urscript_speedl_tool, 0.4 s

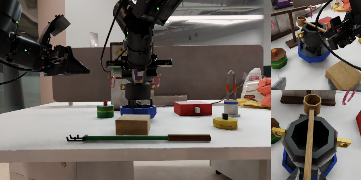R 10 -11 504, -1 57 82, 100 0 1, 22. L -140 -37 424, 69 26 67, 70 0 -72, 50. Camera 118, 0 3 100, 100 2 0

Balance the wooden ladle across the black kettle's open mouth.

speedl(in_tool([-0.014, 0.002, -0.066, 0.00, 0.00, 0.00]), a=5) # right
rq_move(192) # right
speedl(in_tool([0.000, 0.000, 0.000, 0.00, 0.00, 0.00]), a=5) # left
rq_move(107) # left
